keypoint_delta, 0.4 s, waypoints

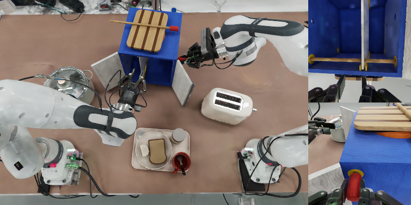R 138 775 513, -80 60 8, 10 0 99, 22. L -82 760 434, 28 0 96, -96 0 28, 30. Camera 1036, 0 94 35, 100 0 0

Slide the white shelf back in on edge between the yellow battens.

R490501500502500525498500481 L500500500504500499496500501
